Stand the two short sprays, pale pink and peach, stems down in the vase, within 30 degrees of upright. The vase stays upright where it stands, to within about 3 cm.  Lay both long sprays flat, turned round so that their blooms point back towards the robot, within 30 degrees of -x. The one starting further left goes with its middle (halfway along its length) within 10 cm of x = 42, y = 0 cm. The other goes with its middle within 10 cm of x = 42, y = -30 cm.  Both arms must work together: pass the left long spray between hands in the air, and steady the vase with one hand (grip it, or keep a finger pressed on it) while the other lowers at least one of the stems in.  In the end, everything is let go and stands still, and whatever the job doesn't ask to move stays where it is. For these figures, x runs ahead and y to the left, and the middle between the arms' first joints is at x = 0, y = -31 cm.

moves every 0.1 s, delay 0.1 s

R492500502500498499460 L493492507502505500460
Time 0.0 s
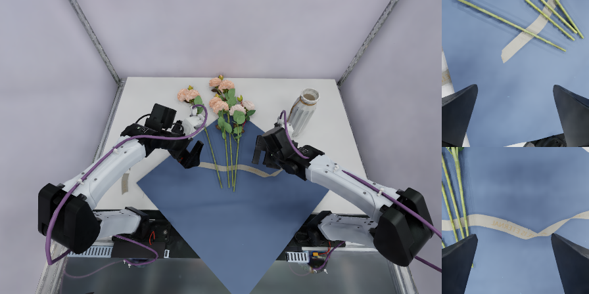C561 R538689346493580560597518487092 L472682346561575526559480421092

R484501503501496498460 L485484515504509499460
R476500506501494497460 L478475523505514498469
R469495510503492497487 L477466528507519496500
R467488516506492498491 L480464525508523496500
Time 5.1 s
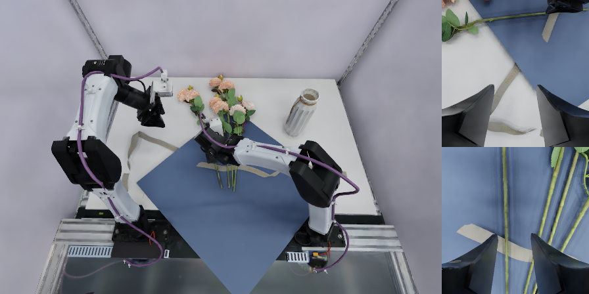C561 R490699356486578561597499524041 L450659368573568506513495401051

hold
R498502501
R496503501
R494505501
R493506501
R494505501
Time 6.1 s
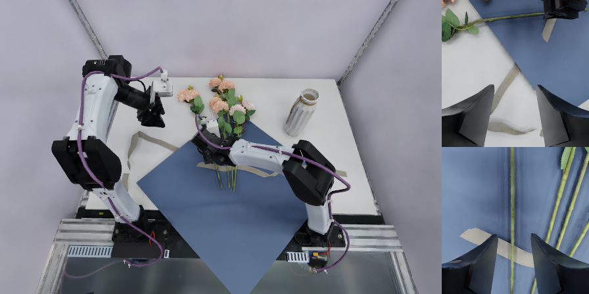C561 R487702356486578561597498525041 L450659368573568506513494401051

R498508501
R499508501
R500509500
R501511499
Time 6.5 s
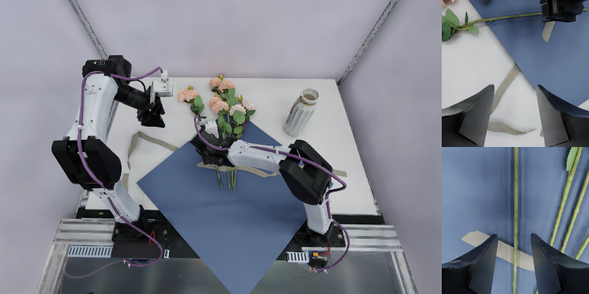C561 R486703357485578561597499525041 L450659368573568506513494401051

R502513498
R504516498
R505518497
R507518496
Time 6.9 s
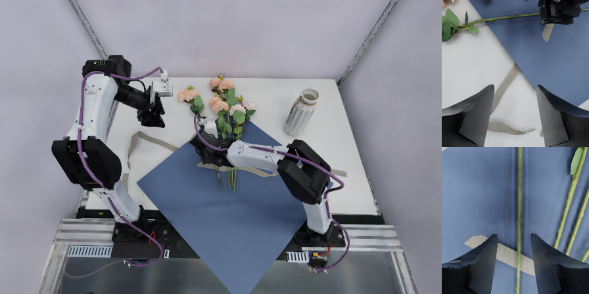C561 R485704358484577562597500525041 L450659368573568506513494401051

R508520495
R509521494
R508521495
R508521495
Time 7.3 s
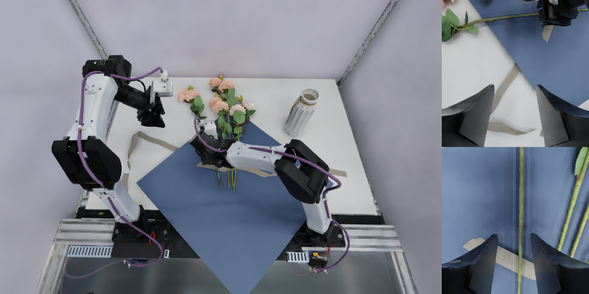C561 R484706358484577562597500525041 L450659368573568506513494401051

R508521495
R508520495
R509520494
R509520494
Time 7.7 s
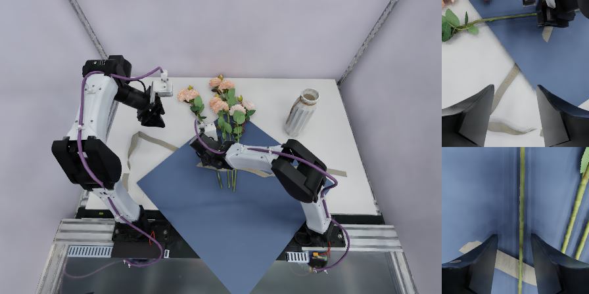C561 R484709358484577562597500525041 L450659368573568506513494401051

R509522494497500498500
R500500500500500500500
R500500500
hold
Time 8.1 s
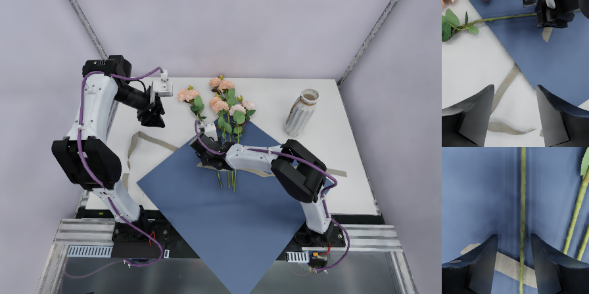C561 R484709358483575563597501525041 L450659368573568506513494401051

hold
R502502499
R502503498
R502503498
R502502498499500499460
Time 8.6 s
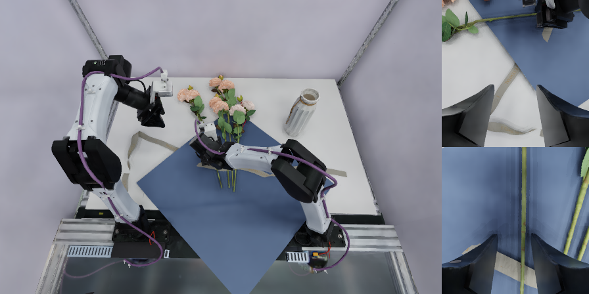C561 R483708359483575564597501525041 L450659368573568506513494401051

R502502498499500499460
R502502499499500499474
R502502498
R502502498
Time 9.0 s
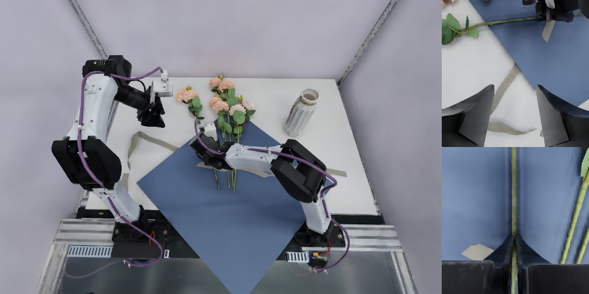C561 R484709359483575564597501525003 L450659368573568506513494401051

R502502498
R502488498499498499498
R502475498499496499498
R502461499499493499498
R502449499500490500498
R501439499500488502498
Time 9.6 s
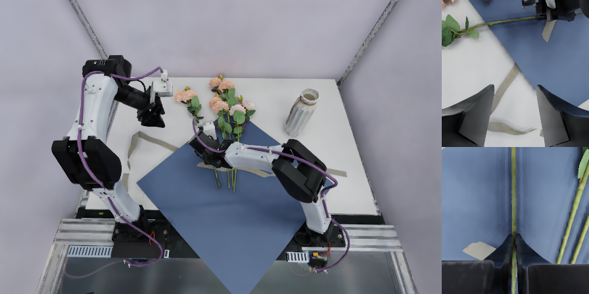C561 R484706358484577562596498527003 L450659368573568506513494401051

R501439501500482503498
R502444504500478503498
R507459506500474502498 L501500500
R508471506499472501498 L503500500500501499500
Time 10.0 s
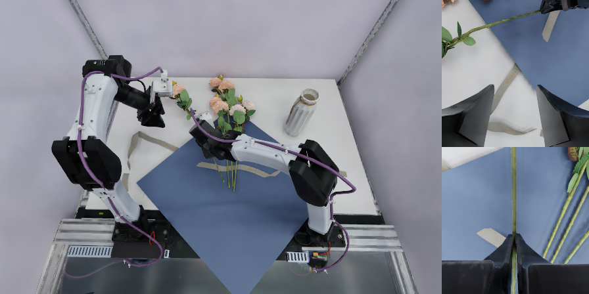C561 R483692359474576559591499541003 L450659368573568506513494401051

R505477504500469502498 L505501500
R503479502500468502498 L507502500500502499500
R502478502500467503498 L509502500
R501476502501467504498 L511502499500503498500
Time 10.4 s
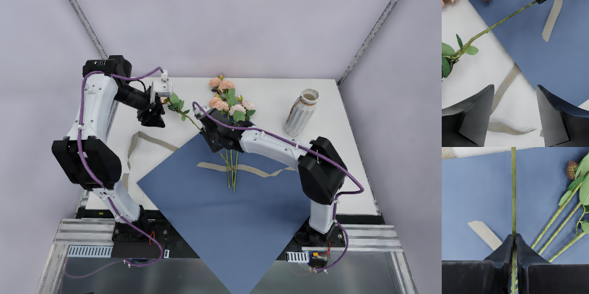C561 R486689361462578549579499562003 L450659368573568505512494401051

R501473502501467505498 L511503500500503498500
R499470503502467506498 L511504501500503498500
R498470503501467507498 L511504501500503498500
R498472502501467506498 L512504501500503498500
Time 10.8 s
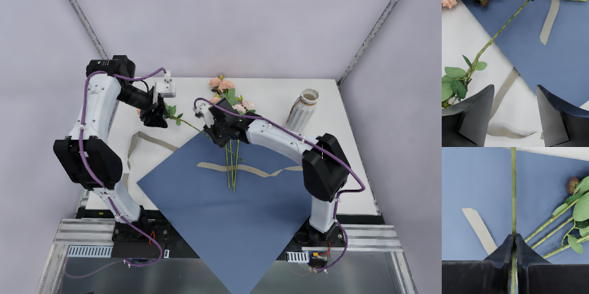C561 R489687363451579537560500580003 L453659368574568503510494401051

R499478500500466505498 L512504501500503498500
R500485498499466504498 L511504501500503498500
R501493495497467503498 L511505501500503498500
R503495494496469502498 L510505501500503498500
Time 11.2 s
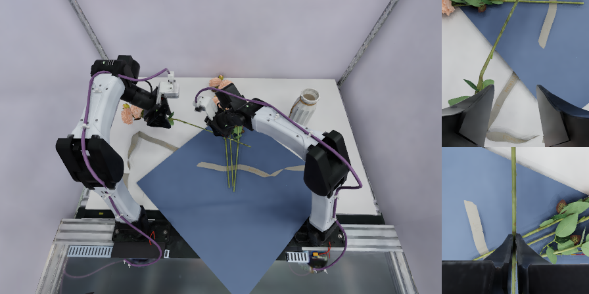C561 R489680367441577525537499593003 L456660367574567501507494400051

R502494492496474503498 L509504501
R502492492496475503498 L509504500
R503491491496475504498 L509504500500502499500
R502491492495476504498 L509504500
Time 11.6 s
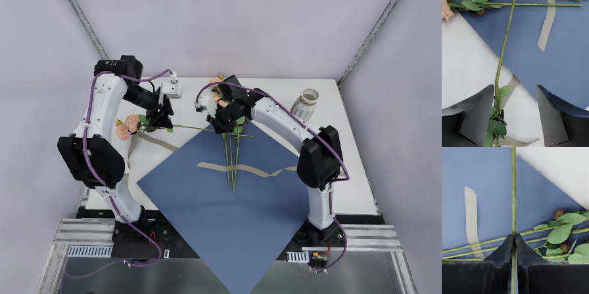C561 R491679368438578511516499599004 L458660368575567500505494400051

R503494490495482504498 L507505500
R502497487494488504498 L505505500
R501498485494492504498 L503505500
R499496487494494505498 L502505500
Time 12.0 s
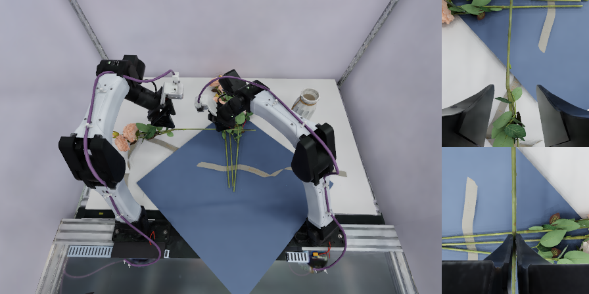C561 R492678369438579503503499600004 L459660368575567499503495400051

R498495490495495505498 L502505499
R497495490495496506498 L502505499
R497495491495496506498 L502505499
R497494492495496506498 L503505499
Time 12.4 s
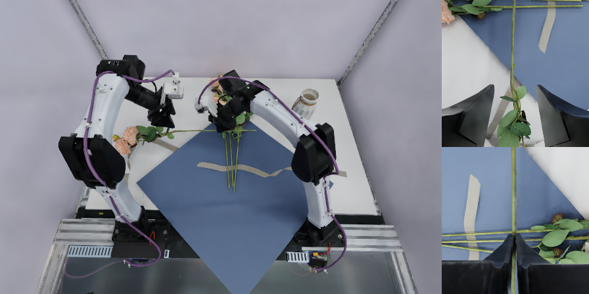C561 R492678368439579501501499600004 L459660368575567499503496400051

R497495492495496506498 L503505499
R497495492495497506498 L502504499
R497495492495497506498 L502504499
R497495492495497506498 L502504499
R497495492495497506498 L502504499
R497495492495497506498 L502504499
R497495493495497505498 L502504499
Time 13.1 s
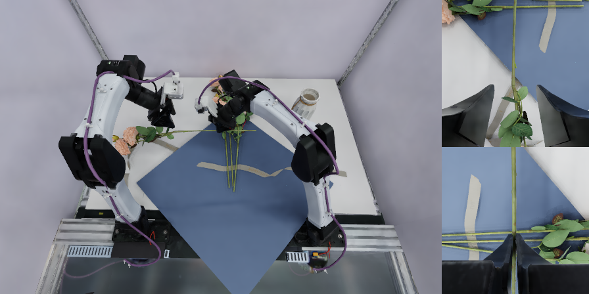C561 R492678368438579501500499600004 L459660368575566499503496400051

R498495493496497505498 L502504499
R498496494497498504498 L502503499
R498496494497498504498
R498496495497498503498
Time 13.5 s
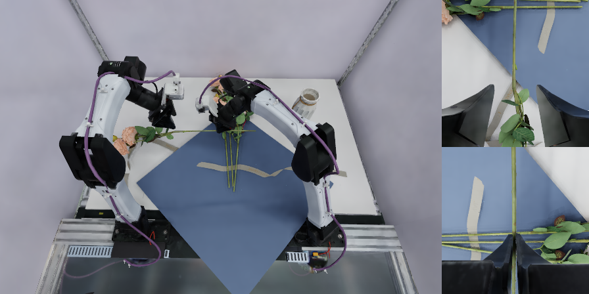C561 R492678367437578499500501600004 L459661368575566499503494400051

R498496495498498503498
R498497495498498503498
R498496496498498503498
R498497495498498503498
R498496495498498503498
R498497495498498503498
R498497495498498503498 L499513500500501499492
R498497496498498503498 L499526501500501499492
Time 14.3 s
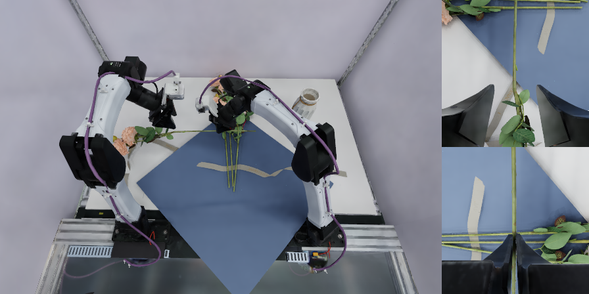C561 R492678367437577499499501600004 L460661368575566498503494400049

R498496495498498503498 L498525501501501500494
R498496495498498503498 L497522505504501500500
R498497495498498503498 L497516509507501500500
R498496495498498503498 L497517507506501500500
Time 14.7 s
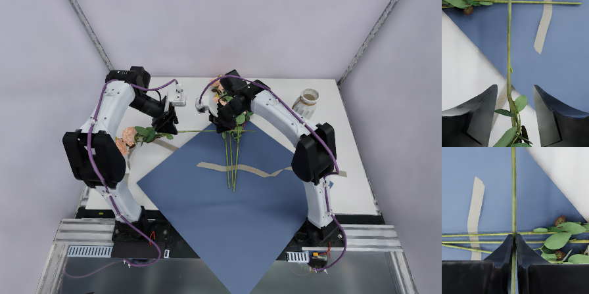C561 R492678367437577499499501600004 L460671366575565495503489401043

R498496495498498503498 L498514507506501500500
R498497495498498503498 L498510507507501500500
R498497495498498503498 L498507506506501500500
R498496495498498503498 L497505505506501500500
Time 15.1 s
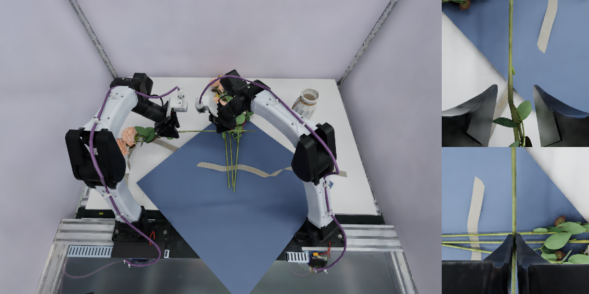C561 R492678367437577499499501600004 L460677367575565495503489401043

R498497495498498503498 L497503505506501500500
R498497495498498503498 L497504504505501500500
R498497495498498503498 L498504504505501500500
R498497495498498503498 L498502504505501500500
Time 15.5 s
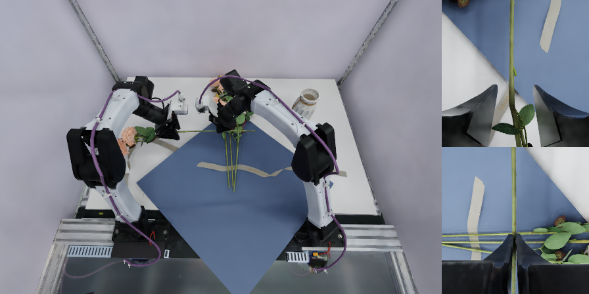C561 R492678367437577499499501600004 L460681367576565495503490401043

R498497495498498503498 L498500503505501500460
R499497496498499503498 L498497503505500500460
R499498497 L498496503504500500471
R500498498 L497494502504501500500
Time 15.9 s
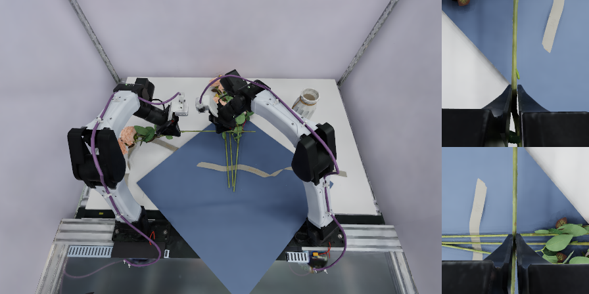C561 R492677367436576497498502600003 L460682367576565496503491400005

R499498497 L497494501504501501500
R499498497 L497494501504501501500
R499498497 L497494500504501501497
R499498497 L496494501503501501497
R499498497 L496494501503501501497
R499498497 L497494501504501501497
R499498498 L497494501504501501497
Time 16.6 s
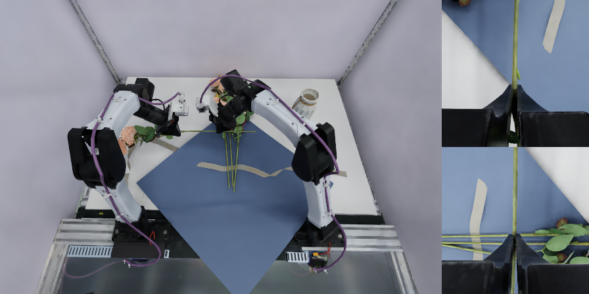C561 R492677367435576497498503600003 L460682368576565497503491400004

R500498498 L497494501504501501497
R500497499 L497493501504501500497
R500497499 L497493502504501500497
R500497499 L497493502504501500497
R500497499 L497493501504501500497
R500497499 L497493501504501500497
R500497499 L498493501504501500497
R500497499 L498493501504501500497
R500497499 L498493501504501500497
R500497499 L498493501504501500497
R500497499 L498493501504501500497
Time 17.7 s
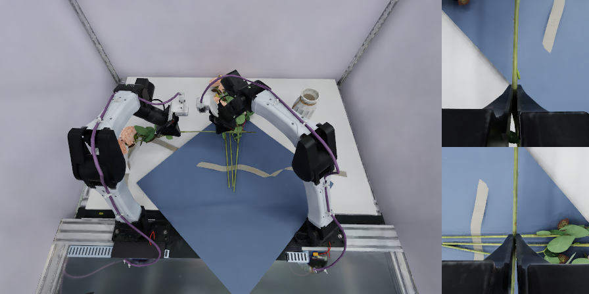C561 R492678366435576496498504600003 L460683367576565496503491401004

R500497499 L498493501504501500497
R500498500 L498493501504501500497
R500498500 L498493501504501500497
R500498500 L498493501504501501497
L498494501504501501497
L498495501503501501497
L498497501
R501502501 L498498501
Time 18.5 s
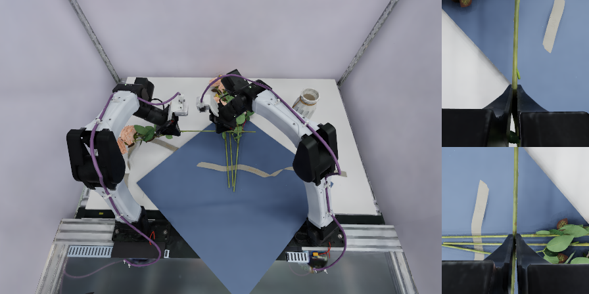C561 R492676366434575497498503600003 L460681367576565497503492400004

R501502501 L498498501
R501502501500500499540 L498498501
R500502501500500499540 L498498501
R501502501500500499540 L498498501
R501502502500500498511 L498498500
R502502502500500498507 L498498500
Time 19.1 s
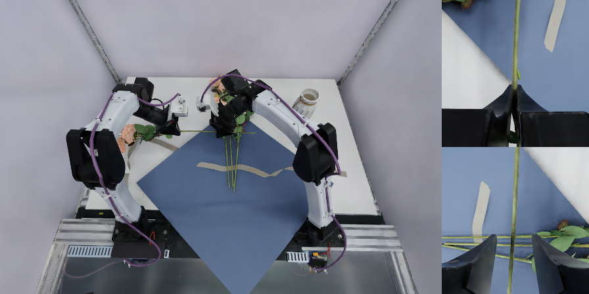C561 R492676366434575496498504600046 L460681368576565497501494400004

R502502502 L498499500
R502502502 L498499501
R502503502 L498499501
R502503502 L498499501
R506489503504501500500 L498499501
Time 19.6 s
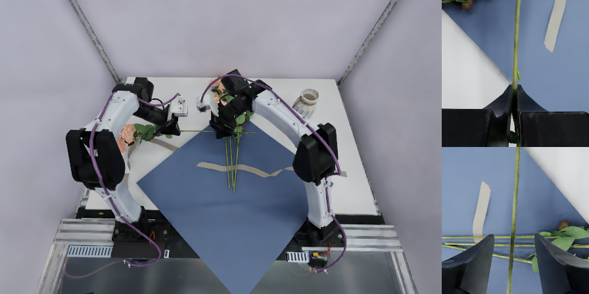C561 R492676366434575495497504600050 L460681368576565497501495400004

R510476503507501502500 L498499501
R515463503509504503483 L495501503499494500497
R520453504510508504483 L491502505499490500497
R518462506508509503487 L491503505499489500497
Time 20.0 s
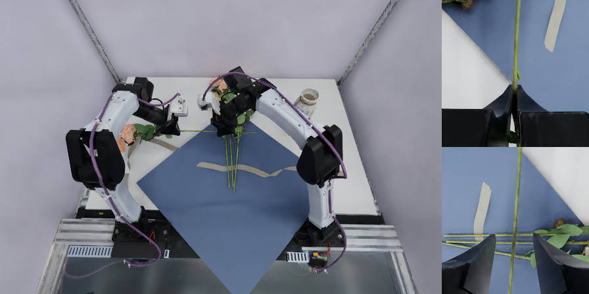C561 R493670365431573499498499600040 L460681368576565498502495400004

R515484508502516501500 L486508508499483500497
R511506510496522498500 L483512512498478501497
R511521512492527496500 L478515515498473501497
R510520515492531496500 L475514520499470501497
